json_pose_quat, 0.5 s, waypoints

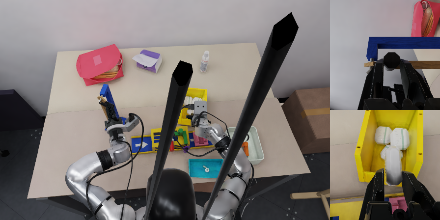R 428 -143 107, 69 -1 -72, -5 -100 -3, 21. L 406 198 241, 97 23 2, 2 1 -100, 20. Camera -49 21 1004, 49 -3 -87, -5 -100 1
{"right": {"position": [0.428, -0.143, 0.107], "rotation": [0.004, -0.928, 0.028, -0.371], "gripper": 0.021}, "left": {"position": [0.406, 0.198, 0.241], "rotation": [0.561, -0.549, 0.434, -0.442], "gripper": 0.020}}

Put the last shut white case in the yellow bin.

{"right": {"position": [0.468, -0.140, 0.089], "rotation": [-0.023, -0.923, 0.056, -0.380], "gripper": 0.010}, "left": {"gripper": 0.007}}
